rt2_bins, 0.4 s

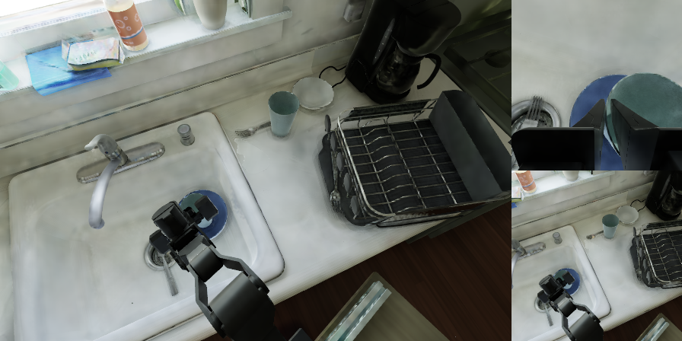R 499 -32 -47, 69 -20 -69, -11 -98 17, 4. Camera 150 -1 750, 34 -32 -88, -68 -73 0

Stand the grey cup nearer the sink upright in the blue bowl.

0 128 127 124 128 128 128 255
